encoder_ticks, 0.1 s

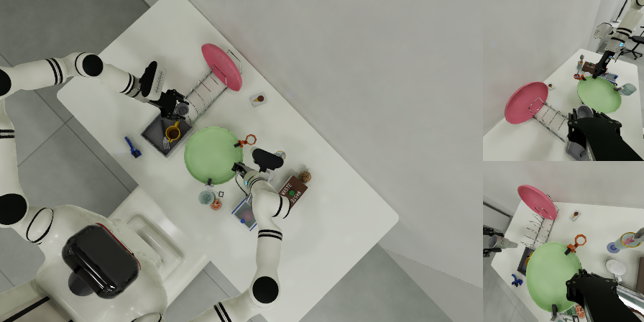R joints 68 86 27 51 116 -50 -177, 431 -66 122, 10 42 -90, 36 -86 -36, 4. L joints -60 -53 -8 -73 12 -35 83, 429 184 209, 28 -56 -78, -86 -51 5, 41. Camera 368 -105 1354, 6 4 -100, 68 -73 1
2826,3023,2353,2627,3364,1478,30,4,1362,1439,1956,1213,2184,1646,2988,41

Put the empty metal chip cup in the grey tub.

2826,3023,2353,2627,3364,1478,30,0,1438,1444,1925,1221,2184,1629,3056,27
